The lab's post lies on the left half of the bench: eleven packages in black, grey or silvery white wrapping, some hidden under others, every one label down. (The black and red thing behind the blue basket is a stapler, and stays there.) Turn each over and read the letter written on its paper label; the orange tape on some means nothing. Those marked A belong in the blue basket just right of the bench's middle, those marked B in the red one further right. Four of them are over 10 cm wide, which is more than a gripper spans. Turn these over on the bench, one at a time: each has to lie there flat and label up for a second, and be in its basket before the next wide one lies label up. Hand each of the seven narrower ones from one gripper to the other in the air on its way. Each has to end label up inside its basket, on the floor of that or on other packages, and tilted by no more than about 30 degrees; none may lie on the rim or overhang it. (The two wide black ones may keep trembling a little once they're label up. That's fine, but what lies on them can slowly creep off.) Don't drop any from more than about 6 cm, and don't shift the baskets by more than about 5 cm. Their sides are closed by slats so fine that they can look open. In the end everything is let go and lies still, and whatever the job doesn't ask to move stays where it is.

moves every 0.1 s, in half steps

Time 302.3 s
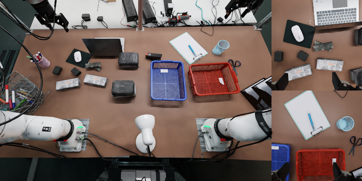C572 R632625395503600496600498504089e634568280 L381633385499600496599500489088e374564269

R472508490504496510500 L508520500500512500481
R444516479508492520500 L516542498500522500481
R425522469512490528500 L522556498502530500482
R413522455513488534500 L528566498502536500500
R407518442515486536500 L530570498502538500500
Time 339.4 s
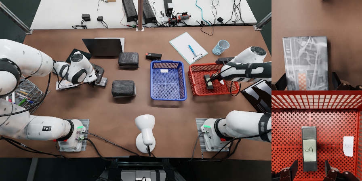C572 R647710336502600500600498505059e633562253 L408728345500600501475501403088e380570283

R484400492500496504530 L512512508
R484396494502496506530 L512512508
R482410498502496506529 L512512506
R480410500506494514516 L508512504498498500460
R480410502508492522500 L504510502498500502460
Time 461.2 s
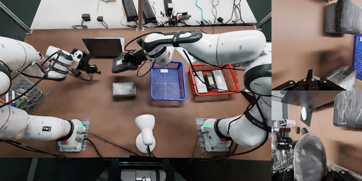C572 R471676357418558501558582499050e602584293 L420708355564577499577436500000e376567278

hold
hold
hold
hold
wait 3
R528502498502492496490 L490494500504510500540
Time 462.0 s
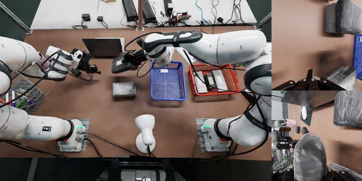C572 R471676357418558500558582499050e603583293 L419708355564577499577436499001e376567278

R558502495504482492490 L480488502506518502540
R586500491504476490490 L472482506510524502540
R576496493502480492490 L478480508508520500540
R584494489504480492490 L478476506510522498540
R586496483506476490490 L474476504510526498540
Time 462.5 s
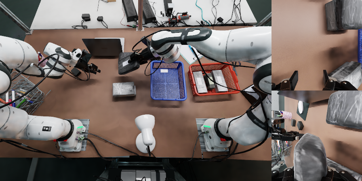C572 R484676356422562492561578508050e609580292 L415707356560580495579440489062e375567278

R594498480506470490490 L468472503512530498526
R574496485506476492490 L474474504510524496513
R578494489506476494490 L472472504510524494500
R582496489506472494490 L470472502510526496500
R592496486508468494490 L466470501512530496500
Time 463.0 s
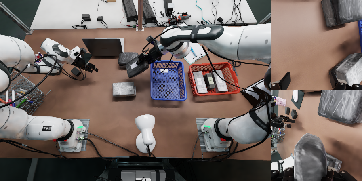C572 R499677353429567481564574519050e614576289 L410705357557582490578443475081e374567278

R572494491506476496490 L474472502510524496500
R574492493506474498490 L474472502510524496500
R576492489506472496490 L470472500510528496500
R586492487506466496490 L466470499510532498500
R568490493506474498490 L472472500508524496500
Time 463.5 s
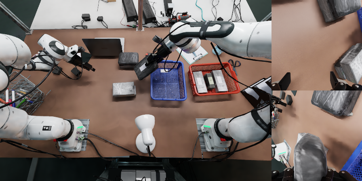C572 R513678352435571471564571530050e618574287 L406703358554583487575446462081e373567278

R570490495506474500490 L472470502508524496500
R576490491506472500490 L470470500510528496500
R586490489504466500490 L466470499510530498500
R566490493504474502490 L472472500508524496500
R568488495504474502490 L470472500508524496500
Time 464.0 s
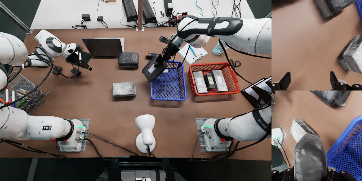C572 R529678350444573461560568541050e622572286 L400700359549585484569450448081e373567278

R572488493504470502490 L468472497510528496500
R584488491504466502490 L464470497510532498500
R562486497502474504490 L472474498508526496500
R564484501502474506490 L472472498508526496500
R568486499502470506490 L468472497508528496500
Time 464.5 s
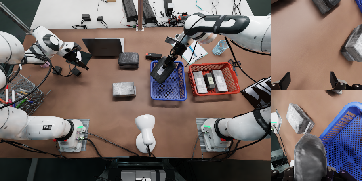C572 R542678347452574453556567549050e624572286 L396698360546587481563454438081e372567278

R580486497502464506490 L464470497508530498500
R558484503502472506490 L470472498506524496500
R560484505500472508490 L470472498508526496500
R566484503500470508490 L468472495508528498500
R578486501498466508490 L464472495510532498500
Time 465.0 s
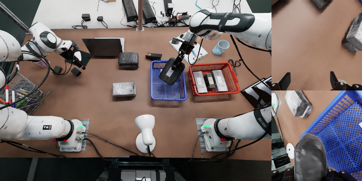C572 R559678345463574444546567558050e627572286 L390696362540589479553459426081e371567277

R558486507500474508490 L472474496506526496500
R560488507498472508490 L470472496506526496500
R566490505498468508490 L468474495508528498500
R576490503496464508490 L464472497508532498500
R554492509496472510490 L472474496506526496500
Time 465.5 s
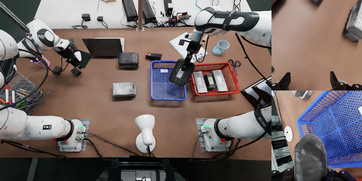C572 R574677342474573437536568564050e629572287 L385693363535591479543464417081e371567276

R556494509494474512490 L470472496506526496500
R564496509494470512490 L466474495506528498500
R576498507492466512490 L462472495508532498500
R554500513492472510490 L470474494506526498500
R556500513490472512490 L470474494506526498500
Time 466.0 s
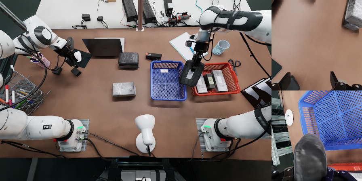C572 R589676341483571432526570567050e631572288 L380691364530593479532469410081e371566276

R562502511490470512490 L466476493506528498500
R574502509488466512490 L462476493508532498500
R554502513490474512490 L468478491504526498500
R556502513488474514490 L468478493504526498500
R562504511488470514490 L466480493506528498500
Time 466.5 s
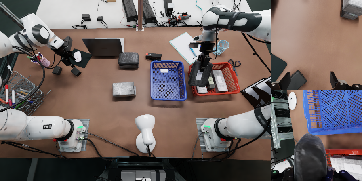C572 R603676339494568427515573566050e632573290 L375689365524595479520474405081e370566275

R576504509486466514490 L462480495508532498500
R554504511488474512490 L468482493506526498500
R554518509486474514490 L466486495506526498500
R556532507484472514490 L462490495506528500500
R566542503482468514490 L458494499508532500500
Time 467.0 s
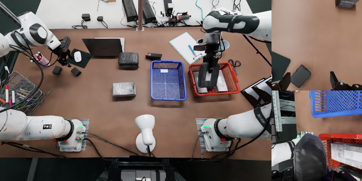C572 R617678338506563423502577563050e633575293 L370688365520596480506478403081e370566274

R546536505484476512490 L466494499506526498500
R530554504488486512490 L468500499508526498500
R520570502492492512490 L468508499508528500500
R520586500496494510490 L466514499510532500500
R514574500496494510490 L472516496508524500500
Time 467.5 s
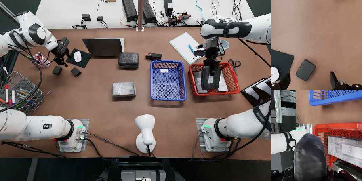C572 R624688336510560420498580560050e635578298 L365689367515597483492484402081e370566274

R508576496496496510490 L474530492508530500500
R500578496496496510490 L472544490510538502500
R498568498498496510490 L476556490512544502500
R496556498498494510490 L482566490512546504500
R496536502498494510490 L488570488512548504500
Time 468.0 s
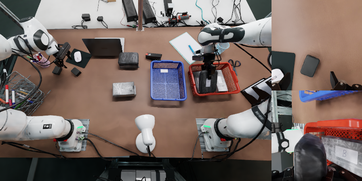C572 R625698334510559420497581559050e635581301 L361696368508599488472491405081e370566275

R496522504498496508490 L494570488514550504500
R496520502498496508540 L500568488514550504500
R498526498500496508540 L500568486512550504500
R494508524500496508540 L500566486512548506500
R491490548500496508531 L498566486512548506500
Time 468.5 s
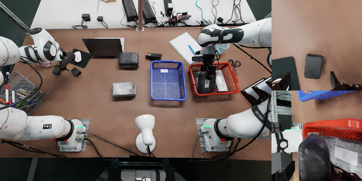C572 R625699334510559420497580559077e635581302 L360707368501600497446499416081e370567277

R491486550498496508518 L500550486508536504500
R491502546508496510505 L500550486502524502500
R491526538516494510500 L498552488500514500500
R491542532524494510500 L498542490498510500500
R494546526530494510500 L498532490498508498500
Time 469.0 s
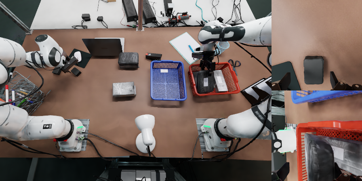C572 R624701342509567426496574567089e635581301 L361715368500600501438500422081e370568281

R496538518532494511500 L498520488498506498500
R498528512530494510500 L498510490498506498500
R500514506524494510500 L498506490498506498500
R500510506522494508500 L498506490498506498500
R498512508520494508500 L498506490
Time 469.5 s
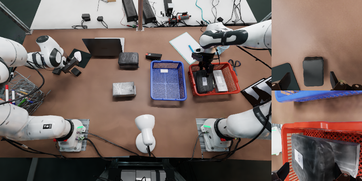C572 R624706344508578438495563578089e635577296 L361716368500600500436500423081e370569282

R498514510520494508500 L498506490
R498516510522494508500 L498504492
R498516512524494510500 L498502496
R498510510520494508500
R500502504512494508500
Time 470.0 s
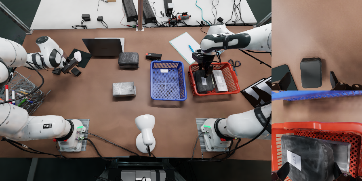C572 R624709347507585448494553585089e635574292 L360717366500600500435500424081e369569282

R498498502506494508500
R498498502504494508500
R498500504502494506500
R496502504502494506500
R496500502502496506500
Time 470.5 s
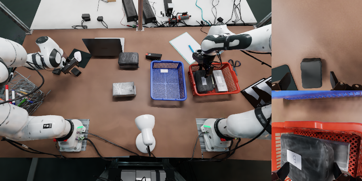C572 R624709347507586450492551586089e635573290 L360717367500600500436500423081e369569282

hold
hold
R494498498
R492498498
R492500498
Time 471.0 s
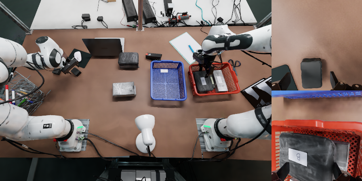C572 R624709347506586450490550586089e635573290 L360717367500600500436500423081e369569282

R492500500
R494502500
R496502500
hold
hold
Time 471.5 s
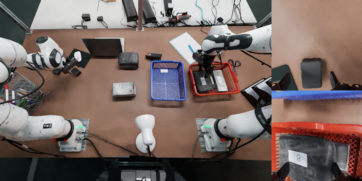C572 R623709347505586450490550586089e635573290 L360717367500600500436500423081e369569283

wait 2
R500504504506500500500 L504514498
R500508508512500500500 L508528494
R498496514510500500500 L508544494
R500478514506500500500 L506558494
R500456520 L504564494
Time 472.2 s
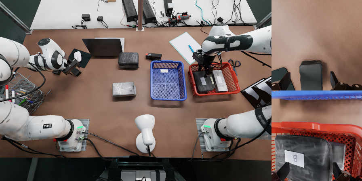C572 R623709349505589454490546588089e634572288 L361721366500600500435500424081e369570285

R498440524 L504564496
R498420526 L504552498
R496404530 L504538500
R496396530 L504528502
R496416526 L502516504
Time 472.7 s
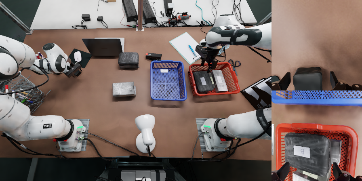C572 R623695353505589456490545589089e634570283 L361729365500600499435500424081e369574291

R498420516498498500493 L502510506
R500422508498498500493 L502506506
R496416504494506508494 L502506506
R490408502494512514500 L502506506
R474412502492518520500 L502506506500500500460
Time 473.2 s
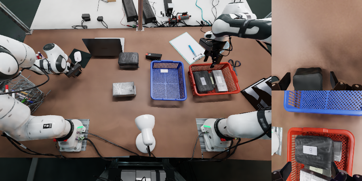C572 R620681354499589455491545589082e634567278 L361730365500600500435500424081e369574292

R462422501492520524500 L502506506500500500460
R444440501492520524500 L502504506500500500460
R436456499490520524500 L502504504500500500460
R430468497490520522500 L500486502500500500460
R434476497490520520500 L500472500500500500460
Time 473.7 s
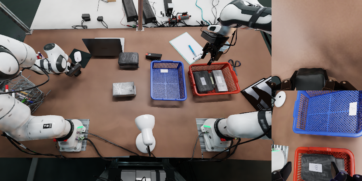C572 R609672353480586453493546588082e634566275 L361730366500600500435500424054e369574292

R448482499490516514500 L500468500500500500460
R460486499492514510500 L500454498
R468490497492512506500 L500444492
R472492498492512504500 L500438488
R476494496492510502500 L500438486
